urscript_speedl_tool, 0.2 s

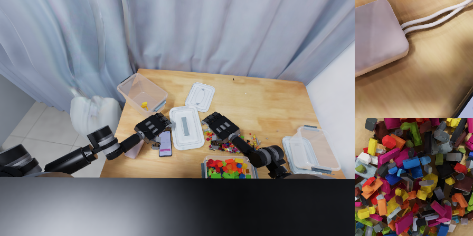R 231 869 355, -69 73 -1, 41 40 82, 117, tips -36 84 168, 67 209 226, 64 237 201, 60 255 169. L -133 861 354, 65 73 -21, 18 -41 -89, 114, tips -31 -93 163, 48 -213 208, 41 -240 184, 39 -258 152. Base. Camera 914, 0 86 50, 100 0 0

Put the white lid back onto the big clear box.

speedl(in_tool([-0.001, 0.001, 0.006, 0.00, 0.00, 0.00]), a=5) # right
rq_move(0) # right
set_thumb([0.000, 0.000, 0.000]) # right
set_index([0.000, 0.000, 0.000]) # right
set_middle([0.000, 0.000, 0.000]) # right
set_ring([0.000, 0.000, 0.000]) # right
speedl(in_tool([0.002, -0.008, 0.007, 0.00, 0.00, 0.00]), a=5) # left
rq_move(18) # left
set_thumb([0.000, 0.000, 0.000]) # left
set_index([0.000, 0.000, 0.000]) # left
set_middle([0.000, 0.000, 0.000]) # left
set_ring([0.000, 0.000, 0.000]) # left
set_base([0.000, 0.000, 0.00])
